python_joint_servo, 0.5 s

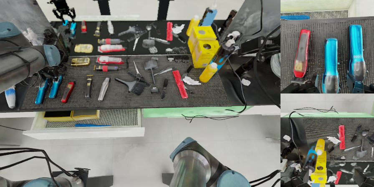R joints 44 -126 110 -96 -70 -42, 378 -375 421, 50 -1 -87, 1 100 -1, 88. L joints 93 -74 107 -123 -90 7, 535 468 87, 0 0 -100, 6 100 0, 61. Camera 62 -6 747, 48 -3 -87, -4 -100 1
right.servo_j([0.765, -2.205, 1.921, -1.674, -1.215, -0.728])
right.gripper.move(0.088)
left.servo_j([1.629, -1.284, 1.873, -2.155, -1.574, 0.116])
left.gripper.move(0.061)

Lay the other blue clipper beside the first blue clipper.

left.servo_j([1.628, -1.180, 1.942, -2.328, -1.574, 0.135])
